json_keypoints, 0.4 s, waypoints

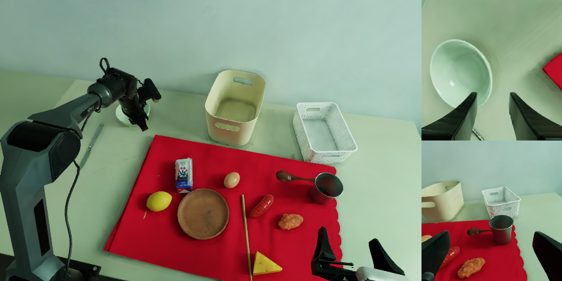R 180 -298 186, 99 1 -17, -1 -99 -11, 100. L 503 304 92, 31 18 -93, -67 -65 -35, 39. Camera 5 -45 694, 59 11 -80, 18 -98 0
{"right": {"points": [62.1, -299.0, 206.8, 180.8, -238.0, 193.2, 179.9, -357.0, 179.6]}, "left": {"points": [465.3, 282.6, 203.9, 482.8, 284.3, 81.6, 522.6, 323.1, 102.2]}}

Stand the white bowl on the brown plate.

{"left": {"points": [490.3, 290.2, 155.1, 502.8, 295.0, 32.2, 543.3, 333.4, 52.2]}}
